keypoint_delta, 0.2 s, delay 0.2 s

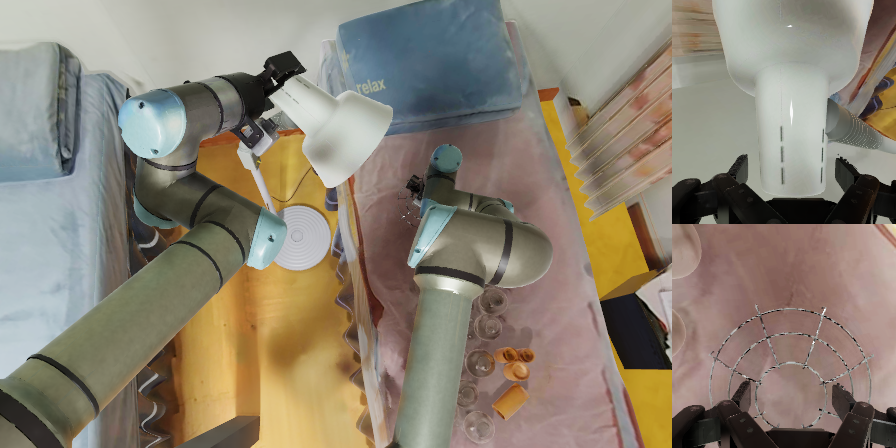R 281 1358 498, 0 100 0, -82 0 57, 82. L -88 683 466, 44 64 62, -63 72 -30, 88. Camera 1394, 0 95 30, 100 0 0

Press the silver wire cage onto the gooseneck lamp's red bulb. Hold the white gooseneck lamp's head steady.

R500501500496499502504499497 L502502502502497502496503500
